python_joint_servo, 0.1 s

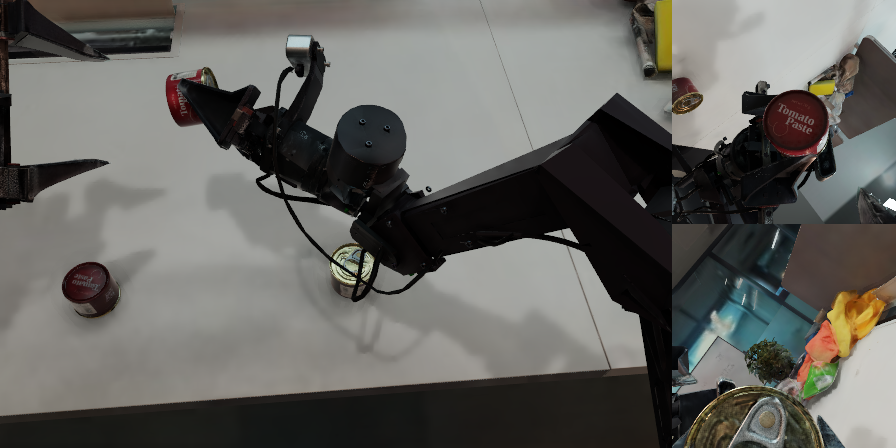R joints 42 120 64 70 -15 59, 393 118 203, 52 83 21, 55 -14 -83, 52. L joints 7 84 77 -54 53 -76, 346 201 237, 36 -77 -53, 78 -6 62, 87. Camera -42 9 609, 56 -3 -83, -6 -100 0
right.servo_j([0.738, 2.101, 1.114, 1.218, -0.266, 1.038])
right.gripper.move(0.052)
left.servo_j([0.117, 1.462, 1.347, -0.947, 0.928, -1.318])
left.gripper.move(0.087)

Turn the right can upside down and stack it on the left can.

right.servo_j([0.741, 2.095, 1.120, 1.230, -0.256, 1.045])
right.gripper.move(0.040)
left.servo_j([0.121, 1.464, 1.345, -0.907, 1.003, -1.414])
left.gripper.move(0.088)
